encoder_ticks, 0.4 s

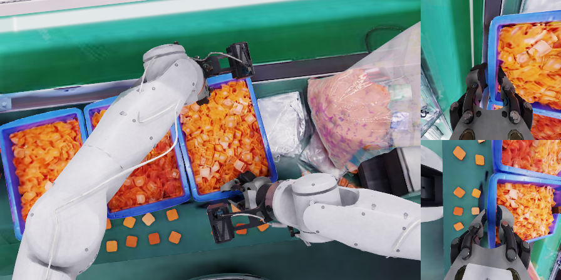R joints -31 -38 3 -115 -64 -22 36, 335 -49 75, 24 54 -80, 93 12 36, 21. L joints 6 -95 15 -31 28 -36 -35, 574 -27 77, 24 -28 -93, -97 -13 -21, 21. Camera 240 6 1151, 19 -2 -98, -12 -99 0
1699,1620,2085,736,1318,1801,2453,21,2112,968,2223,1692,2368,1644,1651,21

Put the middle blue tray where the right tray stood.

1704,1628,2089,723,1327,1795,2459,35,2102,977,2219,1669,2359,1651,1635,35
